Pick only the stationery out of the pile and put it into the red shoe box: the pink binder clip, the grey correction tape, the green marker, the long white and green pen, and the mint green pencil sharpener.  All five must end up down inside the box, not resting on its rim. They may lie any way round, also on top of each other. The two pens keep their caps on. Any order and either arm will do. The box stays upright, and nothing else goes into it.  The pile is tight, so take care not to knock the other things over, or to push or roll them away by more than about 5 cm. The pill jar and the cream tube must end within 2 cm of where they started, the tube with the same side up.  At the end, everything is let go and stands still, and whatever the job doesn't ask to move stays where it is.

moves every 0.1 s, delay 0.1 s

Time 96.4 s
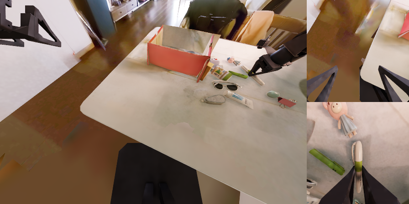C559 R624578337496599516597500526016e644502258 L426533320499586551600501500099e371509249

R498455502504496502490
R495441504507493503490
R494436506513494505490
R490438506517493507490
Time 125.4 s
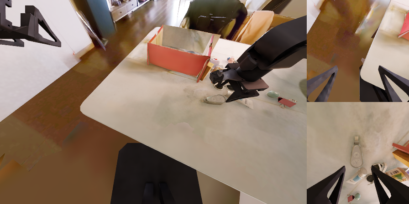C559 R570571301500600501490499599065e635493272 L426533320499586551600501500099e371509249

R502519498
R502519497e503518503
R502516498e503517502
R500512501
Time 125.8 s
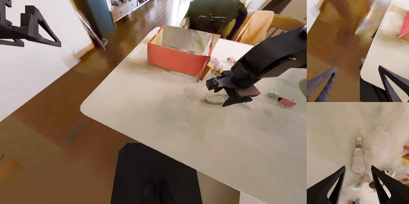C559 R570577300500600499489501599065e635497274 L426533320499586551600501500099e371509249

R502508503
R502510502
R502509502
R502504502
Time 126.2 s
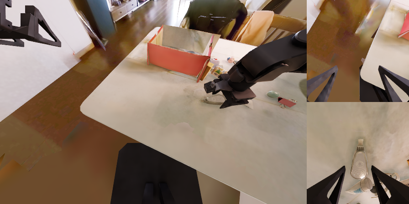C559 R570579300500600499489501599065e635499275 L426533320499586551600501500099e371509249

R502500503
R502500503
R502500504
R502500504
R502500504
R502501503
R502501503
R502501503
R502500504
R502500504
R501500504
R502501503
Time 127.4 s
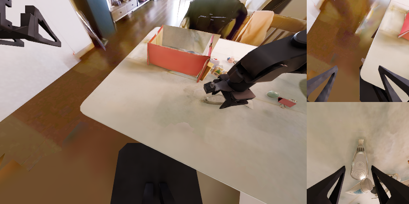C559 R570579300500600500489500599065e635499275 L426533320499586551600501500099e371509249

R502501503
R502501503
R503502504
R505504506
R504504505500501500460
R504503504501502500460
R503503503500502500460
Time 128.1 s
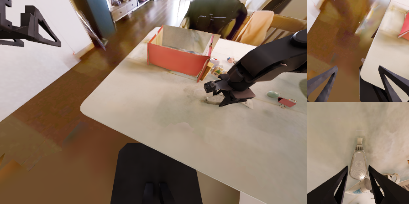C559 R570579301500600500488500599041e635499275 L426533320499586551600501500099e371509249

R503503502500501500460
R503503502500501500460
R503503502500502500460
R502488501
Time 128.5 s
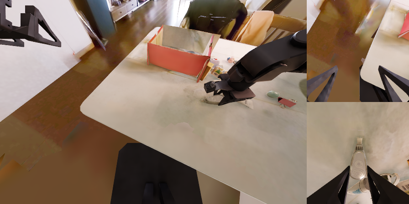C559 R570579300501600499488501599041e635498274 L426533320499586551600501500099e371509249

R500473499
R499458504502501507490
R498451506502500512490
R501456510501503516490
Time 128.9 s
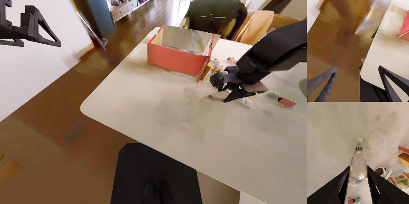C559 R568564299489599495486503599041e637494268 L426533320499586551600501500099e371509249

R501461515501504518490
R501457524501506517490
R498449531501506516490
R494450543502507514490
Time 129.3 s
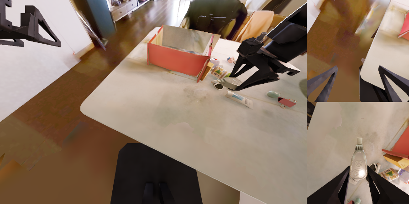C559 R567548303468594493488503599041e639492264 L426533320499586551600501500099e371509249

R490456550503508512490
R488469547502507509490
R491478543502506506490
R492483539501505505490
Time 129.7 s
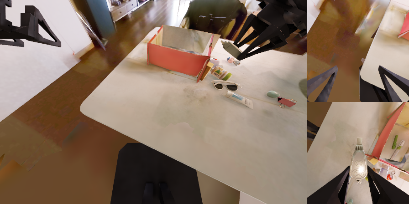C559 R562536319455589497495501600041e635487268 L426533320499586551600501500099e371509249

R494489528501504504490
R494492529501504503490
R492495533500505502490
R488496540499505502490
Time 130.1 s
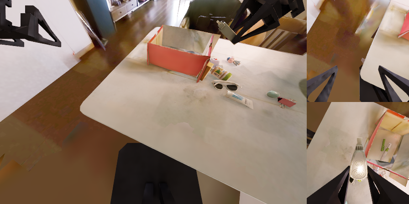C559 R558531332452588501500499600041e630486276 L426533320499586551600501500099e371509249

R492498527499503502490e488507520
R494500529499504502490e489509519
R492502533499505503490
R488502540499505501490
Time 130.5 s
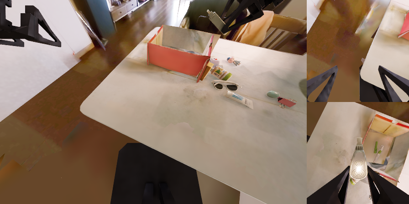C559 R554531343451587502503499600041e623486284 L426533320499586551600501500099e371509249

R492501528500504501490
R494504528500505500490
R495507533499505499490
R489510540499505498490
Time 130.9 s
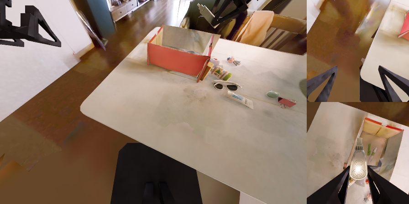C559 R551531352452588504507499600041e617486291 L426533320499586551600501500099e371509249

R492509528499504498490
R498519522499504496490
R501529522499505494490
R496537524497505493490
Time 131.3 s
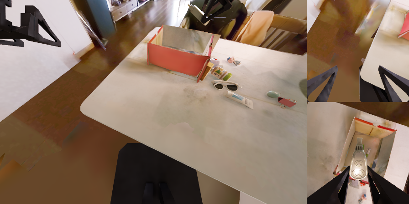C559 R548535362457590507511498599041e608487298 L426533320499586551600501500099e371509249

R496526514497503496490
R501528508498503492490
R507536506498504488490
R504540502496503488490
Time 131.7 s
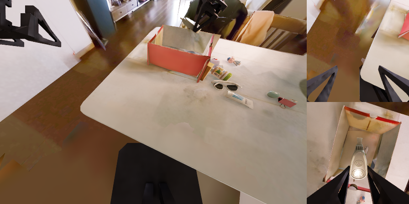C559 R547544366467594507515498599041e602489303 L426533320499586551600501500099e371509249

R500543499496501485490
R502542500496500481490
R500539498496499484490
R499536499497500489490
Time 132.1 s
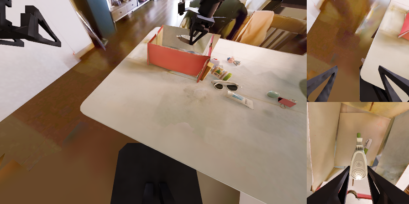C559 R546560366491600503514499599041e595492307 L426533320499586551600501500099e371509249

R504530500497501492490
R506525501497501493490
R503517501498501495490
R503516501499501497490e493502503
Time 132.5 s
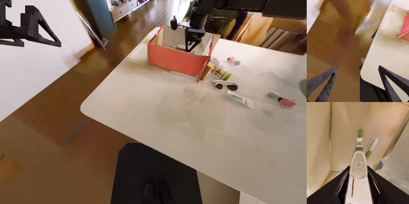C559 R546565366498600500514500599041e591494310 L426533320499586551600501500099e371509249

R505516501e496503502
R507514502
R503511502
R503513501
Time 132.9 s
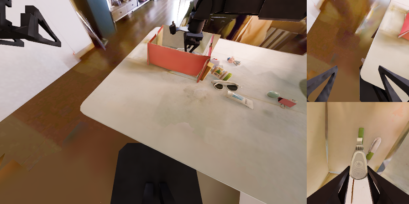C559 R547568366499600501515500599041e589495310 L426533320499586551600501500099e371509249

R503516500
R503516500
R503512500499501499514
R503509501499501499514
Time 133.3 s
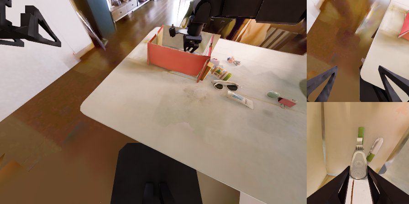C559 R547571366499600500515500599041e589496311 L426533320499586551600501500099e371509249

R503507501500501499513
R503508501
R503508499
R503507499
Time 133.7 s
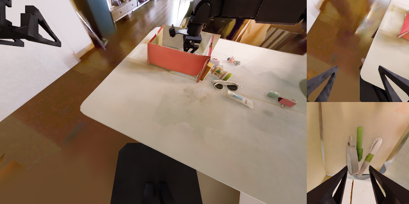C559 R547571367499600501515499599053e589496311 L426533320499586551600501500099e371509249

R503507499
R503507499
R503507499
R503507499
R502507499
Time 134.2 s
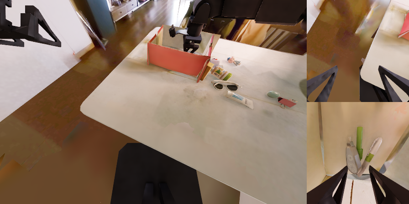C559 R547572366499600501515499599053e589496311 L426533320499586551600501500099e371509249

R502505499
R501502500
hold
hold
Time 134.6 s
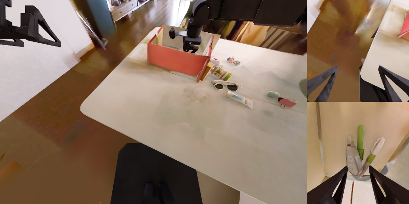C559 R547573366500600500515500599053e590496311 L426533320499586551600501500099e371509249

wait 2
R501487500
R501473500500501501500
R499460501502502510500
R500448504505503517500
R506447501506505520500
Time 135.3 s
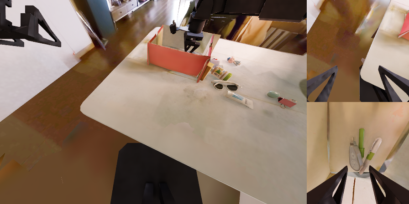C559 R546564366490599500518502598053e594494308 L426533320499586551600501500099e371509249

R508450498506505521500
R514447487505504519500
R523443481505505516500
R528453479505504511500
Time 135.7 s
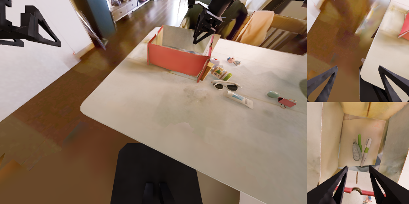C559 R553547362466594507526502597053e608490298 L426533320499586551600501500099e371509249

R526468478504502506500
R522478476502502504500
R514481483502501503500e522501479
R518484483502501502500e523502477
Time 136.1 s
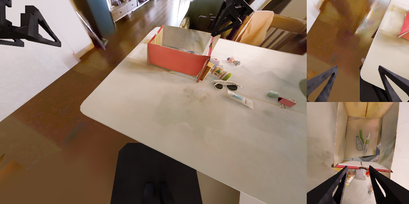C559 R564540355463592511530501595053e622488287 L426533320499586551600501500099e371509249

R520488480502502503500
R529491475502503503500
R522490482502502502500
R519489483502502501500
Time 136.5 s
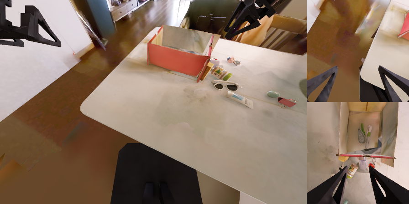C559 R574539347461591513535501594053e631490276 L426533320499586551600501500099e371509249

R521490480502502501500
R529490475502503501500
R524492482502503501500
R520493482502502501500
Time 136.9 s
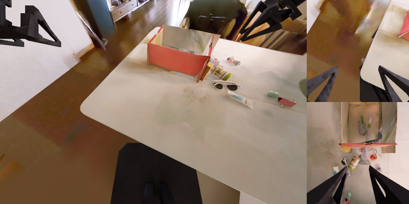C559 R583538341461591516539501592053e637491268 L426533320499586551600501500099e371509249

R522493479501502501500
R530493476502503501500
R522493483502503502500
R520494483501502501500
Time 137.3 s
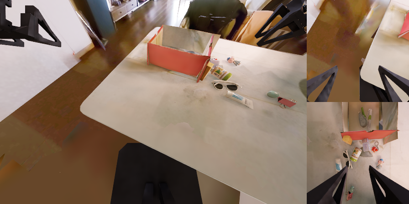C559 R593538334462591517543501590053e642493258 L426533320499586551600501500099e371509249

R523495479501502500500
R529494477502504502500
R522495482502503502500
R519497483501503501496
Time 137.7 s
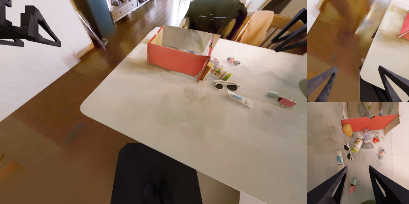C559 R603539326463591518546501589053e646496248 L426533320499586551600501500099e371509249

R521498480501502500500
R527499477501503501500
R521499483501503501500
R519502485501503499500
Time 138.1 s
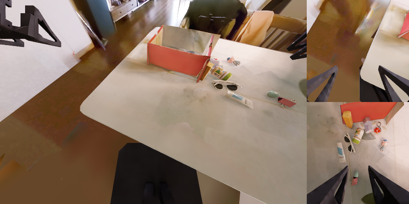C559 R613541319465592518549501587049e648500238 L426533320499586551600501500099e371509249

R523506483500503497500
R528510479500505497500
R519506485500504498500
R515511487497503494500
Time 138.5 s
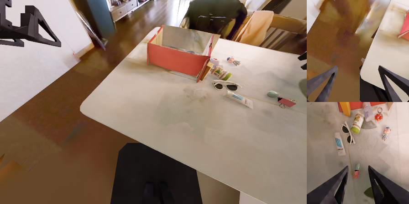C559 R621545312470594518554501584049e649502233 L426533320499586551600501500099e371509249

R515517487495502490500
R512518487495501491500
R508517490496501494500
R503518493496501495500
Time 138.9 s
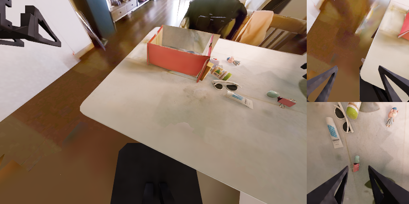C559 R627551310484598512555499583049e650503231 L426533319499586551600501500099e371509249

R501517494496501496500
R499513495497500497500
R500511496498499498500
R499509496498499498500
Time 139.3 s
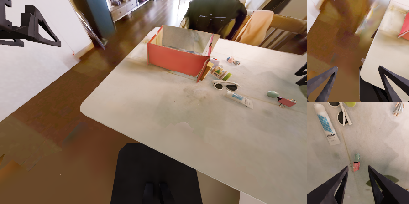C559 R628557308489599509557499582049e650503232 L426533319499586551600501500099e371509249

R500508496498500498500
R499508497498499498500
R499509497
R498507498498500498500
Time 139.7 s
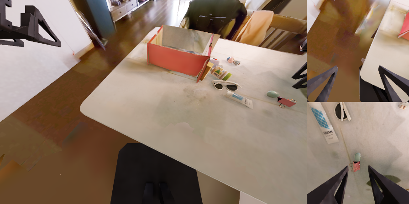C559 R629560307492599506558500582049e650504232 L426533319499586551600501500099e371509249

R498503498
R496501499
R496500500
R497500500
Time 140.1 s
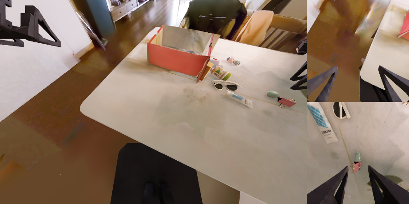C559 R629561307493600505558500581049e650504232 L426533319499586551600501500099e371509249

R497500500
R497501500
R497500500
R497500500
R496500500
R496500500
R497500500
R497500500
R497500500
R496509500500498500500
R496518499500497500500
R497527497499496500500
R498527498499497500500
R498519498
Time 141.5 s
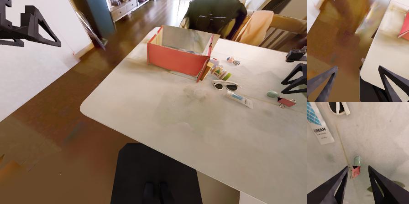C559 R628570307493600506555499583049e649504234 L426533319499586551600501500099e371509249

R499515499
R500514500
R500514499
R500510500
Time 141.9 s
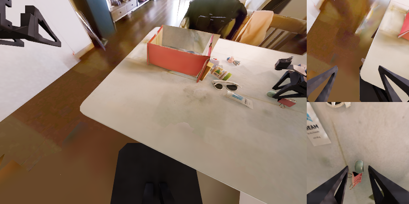C559 R628576307493600505554500584049e649504236 L426533319499586551600501500099e371509249

R500508500
R500507500
R500508500
R501506501
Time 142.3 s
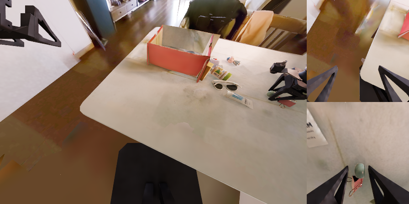C559 R628578307493600505554500584049e649504237 L426533319499586551600501500099e371509249

R501501500
R502496501
R501496502
R501496503
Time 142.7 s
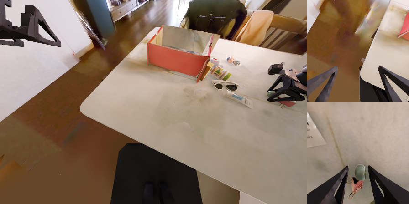C559 R628579306493600504554500584049e649504237 L426533319499586551600501500099e371509249

R500496503
R500496503
R500496503
R500496503
R500496503
R501497502
R501498501
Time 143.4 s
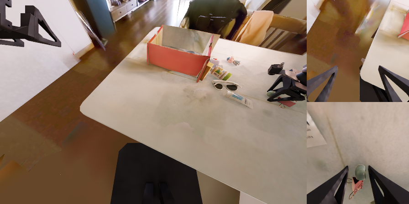C559 R628579306493600504554500584049e649504237 L426533319499586551600501500099e371509249

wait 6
R501499501501500501460
R500499501501500500460
R501499501500500500467
R500499501500499500477
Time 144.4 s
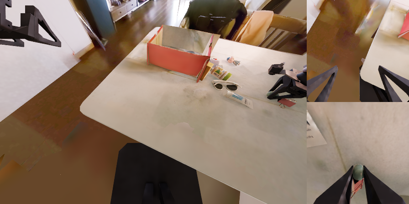C559 R628579306492600504554501584024e649504237 L426533319499586551600501500099e371509249

R500499501501500500477
R500499501501500500477
R500486501
R500473501
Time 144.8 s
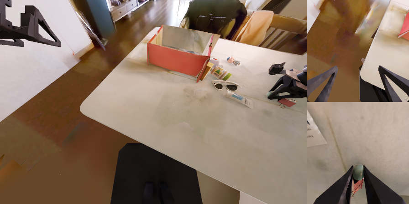C559 R628578305493600502554502584024e649504236 L426533319499586551600501500099e371509249

R497455506505500504490
R495447506507501508490
R490447512511501511490
R483450516512501513490
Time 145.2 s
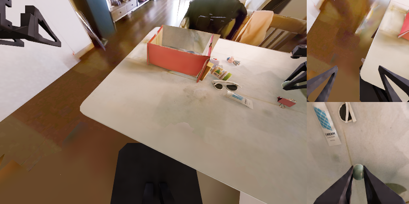C559 R623556309479597511554502584024e649503233 L426533319499586551600501500099e371509249

R474458521510501512490
R467463527509500510490
R464475526505498505490
R465482524504497501490
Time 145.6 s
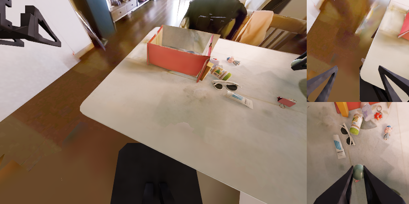C559 R614545318468592521557501582024e649502235 L426533319499586551600501500099e371509249

R464487519502497501490
R475491511501497500490
R473493512502496500490
R470495516
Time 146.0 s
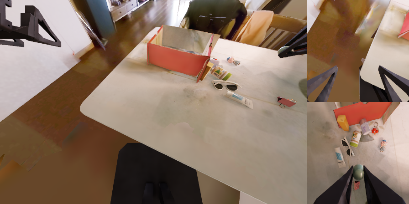C559 R605542325465591522557501582024e647498244 L426533319499586551600501500099e371509249

R463495519500496498490
R472498511500496498490
R473500511500497499490
R471501514
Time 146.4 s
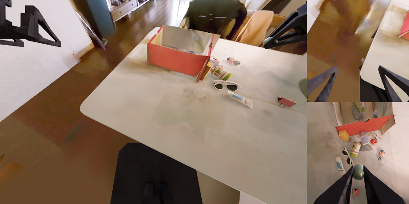C559 R595539332466591523557500582024e644494253 L426533319499586551600501500099e371509249

R463503519500497499490
R473505511499496499490
R477506510499497499490
R474505517
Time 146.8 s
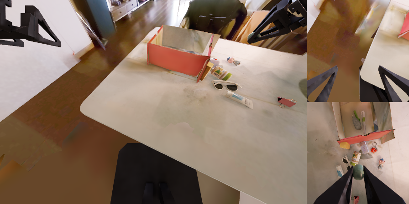C559 R584539338465591523555500583024e639491262 L426533319499586551600501500099e371509249

R466504521
R476504514
R480504514
R477505518
